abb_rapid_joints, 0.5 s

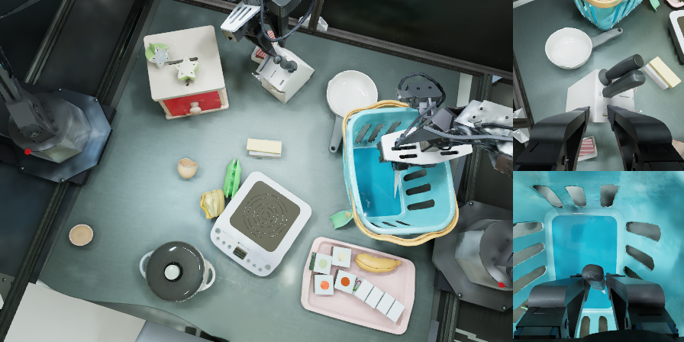R joints -28 -13 43 -1 58 43, 118 -245 84, 1 2 -100, 34 -94 -1, 14. L joints 47 19 1 -39 61 88, 270 54 137, -22 -55 -81, -90 43 -4, 20. Camera -119 -10 719, 22 6 -97, 27 -96 1
T_ROB_R: MoveAbsJ [-28.5,-12.9,42.7,-1.0,58.1,43.2], vmax, fine, tool0;
T_ROB_R: g_MoveTo 14.3;
T_ROB_L: MoveAbsJ [46.8,19.0,0.8,-38.8,60.9,88.2], vmax, fine, tool0;
T_ROB_L: g_MoveTo 20.4;

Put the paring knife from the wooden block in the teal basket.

T_ROB_R: MoveAbsJ [-30.5,-7.7,43.4,-0.7,54.7,41.7], vmax, fine, tool0;
T_ROB_R: g_MoveTo 0.0;
T_ROB_L: MoveAbsJ [46.7,19.6,1.0,-38.2,61.1,88.0], vmax, fine, tool0;
T_ROB_L: g_MoveTo 20.0;
